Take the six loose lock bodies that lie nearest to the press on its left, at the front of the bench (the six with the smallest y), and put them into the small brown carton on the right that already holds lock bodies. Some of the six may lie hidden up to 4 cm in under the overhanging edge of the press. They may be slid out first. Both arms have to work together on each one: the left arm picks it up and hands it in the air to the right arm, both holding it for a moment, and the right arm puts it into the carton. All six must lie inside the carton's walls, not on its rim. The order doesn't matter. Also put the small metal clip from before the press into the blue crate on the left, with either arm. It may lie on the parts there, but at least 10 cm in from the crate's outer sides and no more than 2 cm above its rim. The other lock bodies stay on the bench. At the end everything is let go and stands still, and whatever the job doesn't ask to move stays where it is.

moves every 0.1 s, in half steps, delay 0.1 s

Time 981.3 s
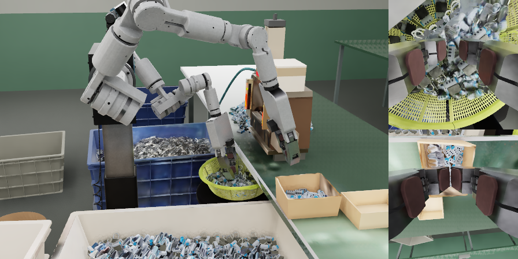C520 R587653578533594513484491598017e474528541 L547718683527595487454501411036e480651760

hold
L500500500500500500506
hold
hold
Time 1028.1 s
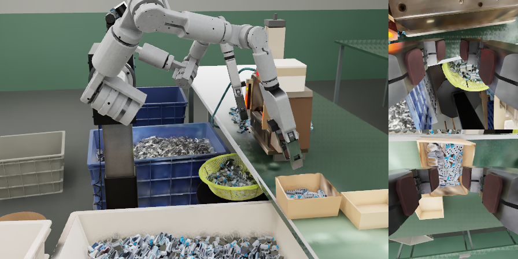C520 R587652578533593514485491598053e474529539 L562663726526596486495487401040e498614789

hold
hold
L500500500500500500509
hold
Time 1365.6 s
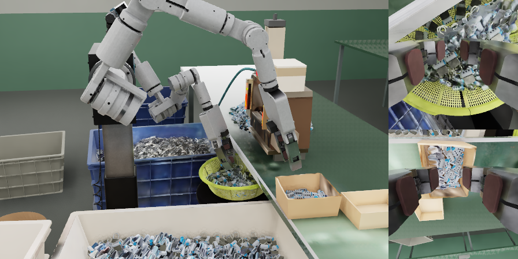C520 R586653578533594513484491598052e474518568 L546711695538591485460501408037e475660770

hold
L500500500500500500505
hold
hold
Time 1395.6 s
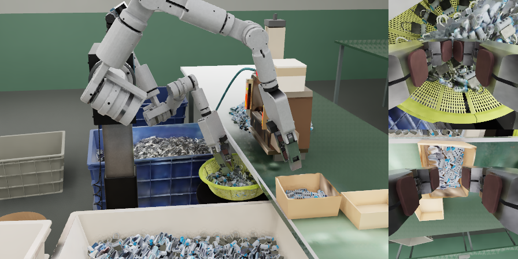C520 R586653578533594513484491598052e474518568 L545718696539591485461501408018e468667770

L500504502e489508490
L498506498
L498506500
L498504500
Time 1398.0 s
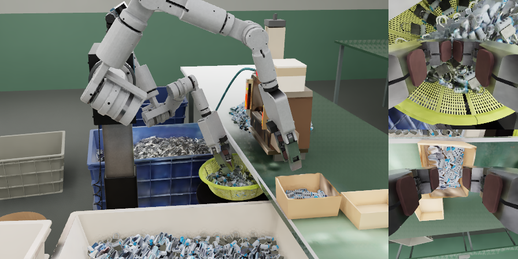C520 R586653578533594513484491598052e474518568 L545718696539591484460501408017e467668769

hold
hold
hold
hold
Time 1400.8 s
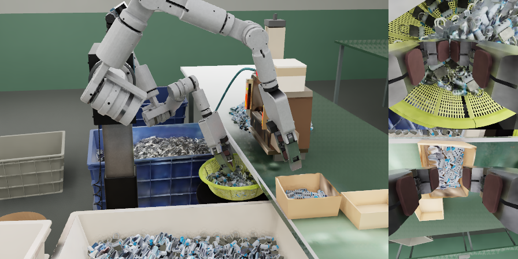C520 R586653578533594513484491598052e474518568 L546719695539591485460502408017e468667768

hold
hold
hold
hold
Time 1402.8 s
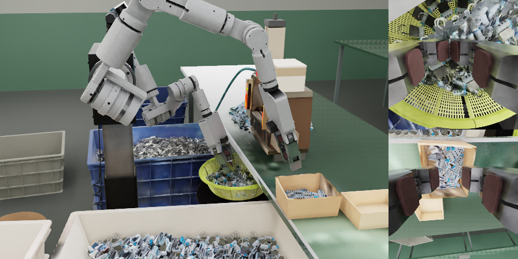C520 R586653578533594513484491598052e474518568 L546719695539591485460502408017e468667768

hold
hold
hold
hold
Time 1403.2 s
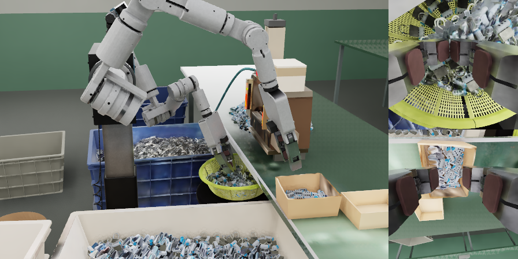C520 R586653578533594513484491598053e474518568 L546719695539591485460502408017e468667768

hold
hold
hold
hold
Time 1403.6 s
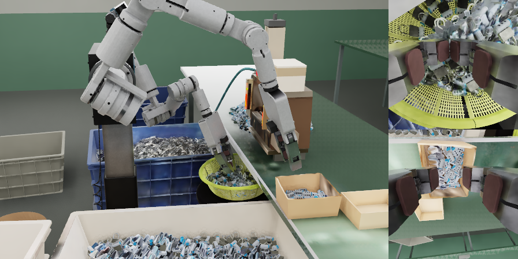C520 R586653578533594513484491598052e474518568 L546719695539591485460502408017e468667768

hold
hold
hold
hold
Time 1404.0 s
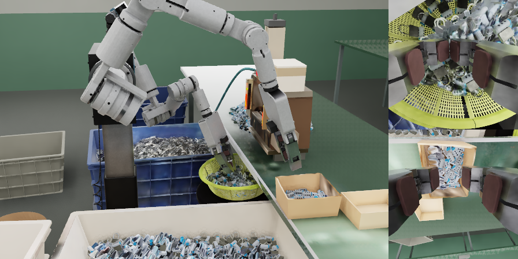C520 R586653578533594513484491598051e474518568 L546719695539591484460501408017e468667768

hold
hold
hold
hold
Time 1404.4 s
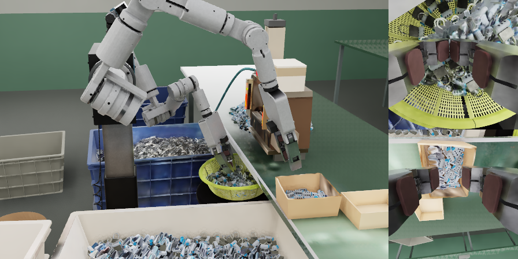C520 R586653578533594513484491598052e474518568 L546719695539591484460501408017e468667768

hold
hold
hold
hold
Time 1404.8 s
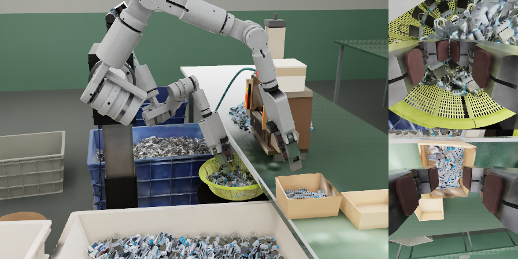C520 R586653578533594513484491598052e474518568 L546719695539591484460501408017e468667768

hold
hold
hold
hold
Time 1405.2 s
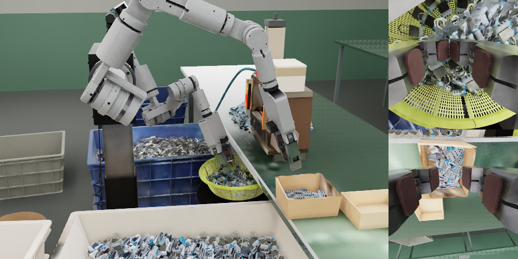C520 R586653578533594513484491598051e474518568 L546719695539591484460501408017e468667768

hold
hold
hold
hold
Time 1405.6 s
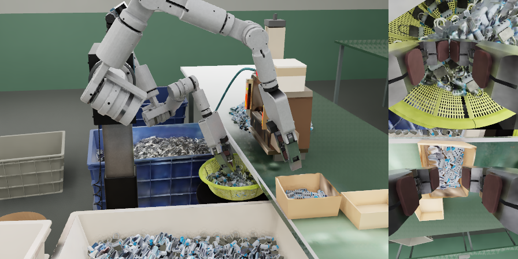C520 R586653578533594513484491598052e474518568 L546719695539591484460501408017e468667768

hold
hold
L502502498
L505500497
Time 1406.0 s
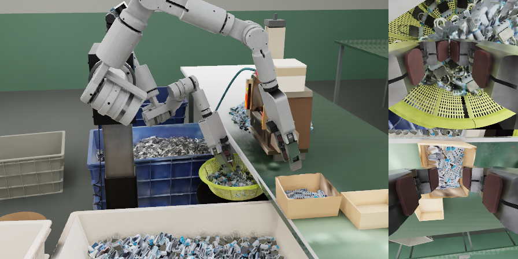C520 R586653578533594513484491598053e474518568 L546719695539591484460502408017e468667768

L503500494
L503500494
L503502494
L505502497
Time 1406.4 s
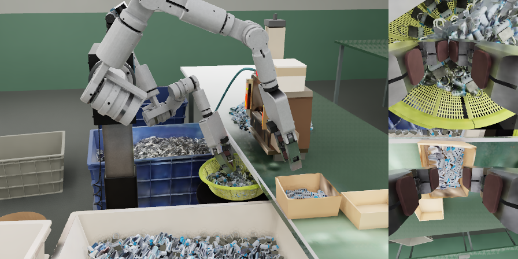C520 R586653578533594513484491598052e474518568 L546719694539591485460502408017e468667767

L505502495
L503502496
L503502496
L503502496
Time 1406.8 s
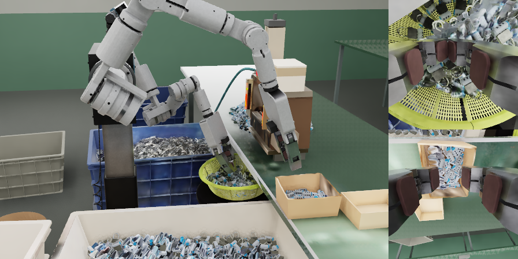C520 R586653578533594513484491598052e474518568 L547719694539591485460502408017e468666767

L503500496
L503500494
L503500496
L503502496
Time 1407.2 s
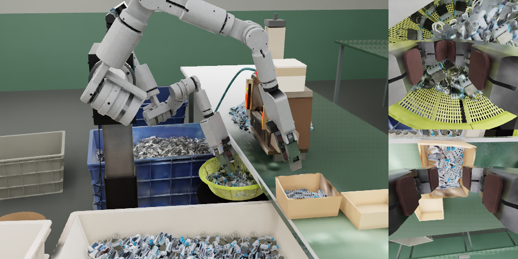C520 R586653578533594513484491598053e474518568 L547719693539591485460502408017e469666766

L503502494
L503500494
L501500496
hold
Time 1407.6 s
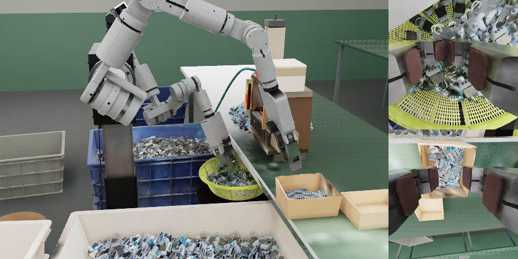C520 R586653578533594513484491598052e474518568 L548719692539591485460502408017e469665766

hold
hold
hold
hold
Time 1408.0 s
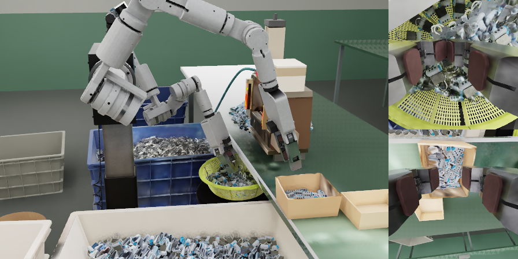C520 R586653578533594513484491598051e474518568 L548719692539591485460502408017e469665766

hold
hold
hold
hold
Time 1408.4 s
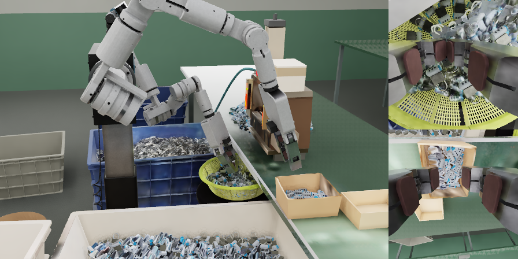C520 R586653578533594513484491598052e474518568 L548719692539591485460502408017e469665766

hold
hold
hold
hold
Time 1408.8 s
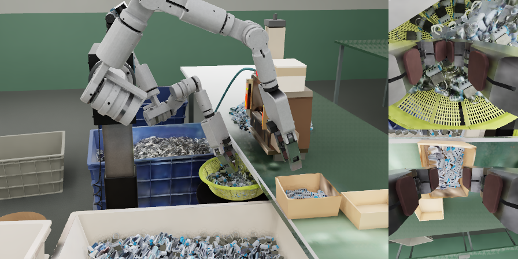C520 R586653578533594513484491598053e474518568 L548719692539591485460502408017e469665766

hold
hold
hold
hold
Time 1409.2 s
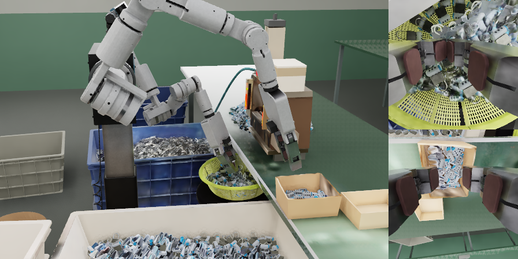C520 R586653578533594513484491598052e474518568 L548719692539591485460502408017e469665766

hold
hold
hold
hold
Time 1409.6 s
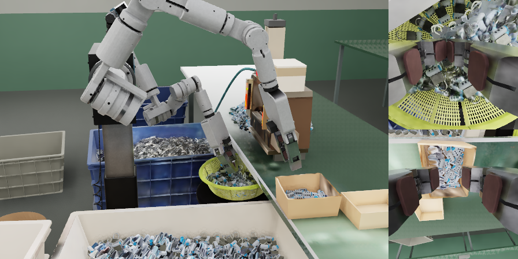C520 R586653578533594513484491598052e474518568 L548719692539591485460502408017e469665766

hold
hold
hold
hold
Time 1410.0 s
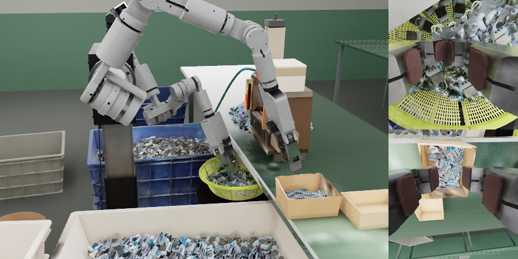C520 R586653578533594513484491598053e474518568 L548719692539591485460502408017e469665766

hold
hold
hold
hold
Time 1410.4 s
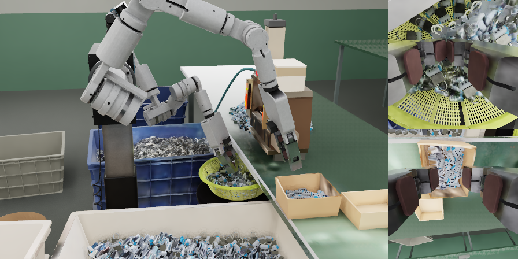C520 R586653578533594513484491598052e474518568 L548719692539591485460502408017e469665766

hold
hold
hold
hold
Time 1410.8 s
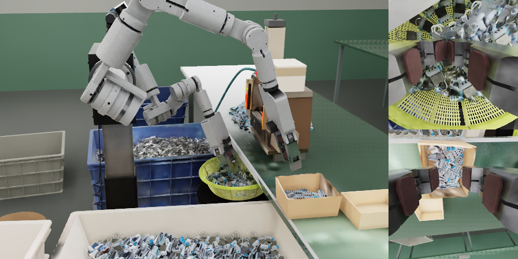C520 R586653578533594513484491598051e474518568 L548719692539591485460502408017e469665766

hold
hold
hold
hold
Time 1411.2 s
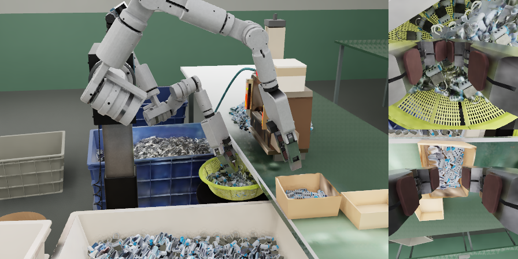C520 R586653578533594513484491598052e474518568 L548719692539591485460502408017e469665766

hold
hold
hold
hold
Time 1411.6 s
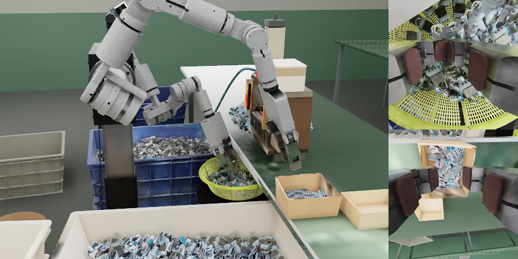C520 R586653578533594513484491598053e474518568 L548719692539591485460502408017e469665766

hold
hold
hold
hold
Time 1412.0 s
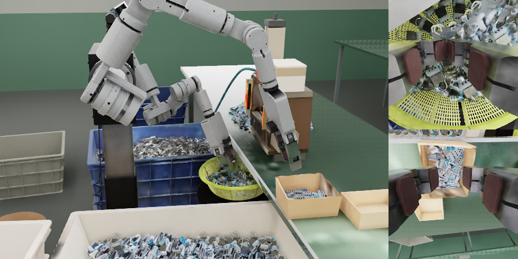C520 R586653578533594513484491598052e474518568 L548719692539591485460502408017e469665766

hold
hold
hold
hold
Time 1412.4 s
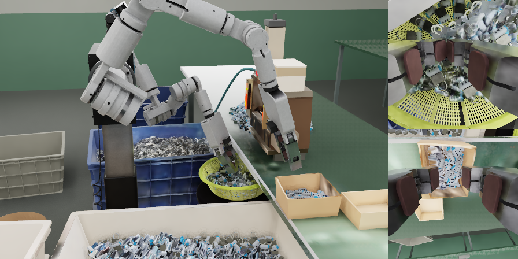C520 R586653578533594513484491598051e474518568 L548719692539591485460502408017e469665766

hold
hold
hold
hold
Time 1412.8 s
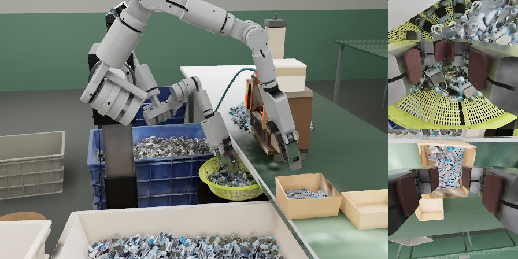C520 R586653578533594513484491598052e474518568 L548719692539591485460502408017e469665766

hold
hold
hold
hold
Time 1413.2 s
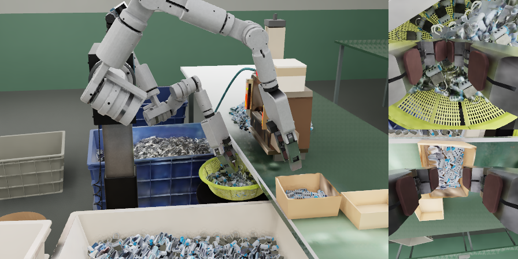C520 R586653578533594513484491598053e474518568 L548719692539591485460502408017e469665766

hold
hold
hold
hold
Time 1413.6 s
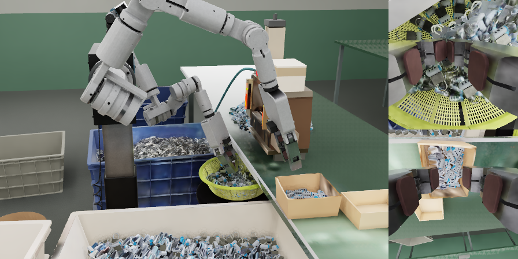C520 R586653578533594513484491598052e474518568 L548719692539591485460502408017e469665766

hold
hold
hold
hold
